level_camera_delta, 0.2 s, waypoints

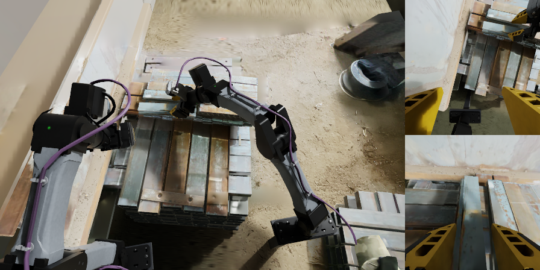R -114 786 593, -80 59 11, 7 -9 99, 55. L -258 594 335, -9 89 44, 98 1 18, 92. Camera 889, 0 86 50, 100 0 0

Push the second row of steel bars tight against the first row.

R482480498530523486538 L500500500500501500501
